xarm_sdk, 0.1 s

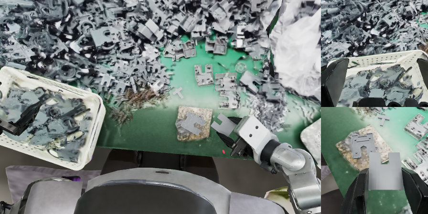R 155 -145 54, 42 64 -65, 83 -56 -1, 38. L 168 273 182, 75 -32 -58, -38 -93 1, 81. Camera 80 -3 723, 16 1 -99, 8 -100 0
right.set_servo_cartesian([155.4, -145.3, 54.4, -179.2, -49.7, 55.3])
right.set_gripper_position(395)
left.set_servo_cartesian([167.7, 272.6, 182.0, 178.5, -54.8, -20.9])
left.set_gripper_position(850)

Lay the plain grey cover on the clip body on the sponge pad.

right.set_servo_cartesian([156.6, -146.5, 55.4, -179.5, -49.7, 55.4])
right.set_gripper_position(290)
left.set_servo_cartesian([167.8, 272.6, 182.1, 178.6, -54.8, -21.0])
